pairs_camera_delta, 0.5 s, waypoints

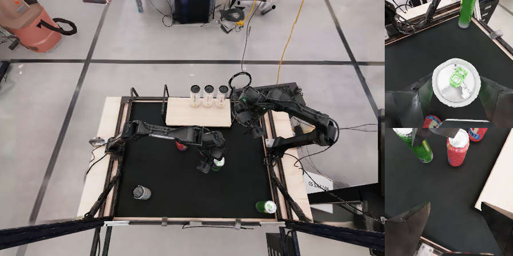R 240 -3 887, -36 51 78, -41 -84 37, 71. L 132 167 878, 60 62 51, -51 79 -34, 53. Camera 1032, 0 -40 -92

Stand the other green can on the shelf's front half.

R: position x=+20 y=+108 z=-28 rotation rx=+0.5 ry=-14.6 rz=-34.9 grip=+1 | L: position x=+0 y=-3 z=-6 rotation rx=+0.0 ry=+0.1 rz=+0.0 grip=-14
